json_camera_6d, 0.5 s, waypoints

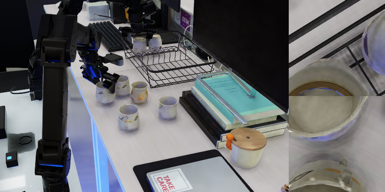R -140 -29 1282, 27 65 71, 75 32 -58, 66. L -25 -248 1627, 8 58 81, 98 11 -17, 72. Camera 674, 0 -87 -50
{"right": {"position": [-0.140, -0.029, 1.282], "rotation": [0.603, -0.690, 0.400, 0.751, 0.324, -0.575], "gripper": 0.066}, "left": {"position": [-0.025, -0.248, 1.627], "rotation": [0.189, -0.805, 0.562, 0.979, 0.109, -0.174], "gripper": 0.072}}

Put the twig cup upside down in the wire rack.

{"right": {"position": [-0.123, -0.106, 1.255], "rotation": [0.616, -0.737, 0.279, 0.741, 0.423, -0.521], "gripper": 0.047}, "left": {"position": [-0.034, -0.267, 1.543], "rotation": [0.215, -0.705, 0.675, 0.958, 0.018, -0.287], "gripper": 0.081}}
